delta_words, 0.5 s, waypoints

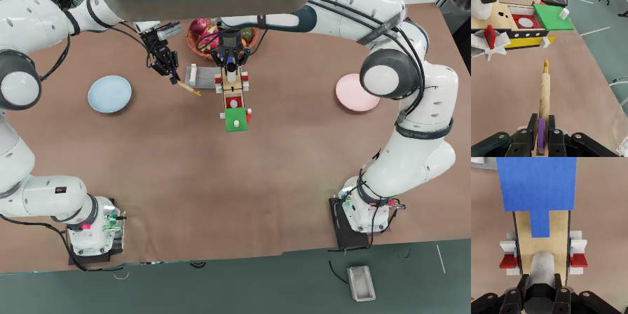R -18 827 625, 2 95 -31, 100 1 9, 31. L -225 844 603, 37 71 -60, -34 -49 -80, 13. Camera 1121, 0 94 34, 100 1 0

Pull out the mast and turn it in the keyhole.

R right 0 close 30 L right 2 down 39 away 46 tipnear 38 ccw 18 close 12
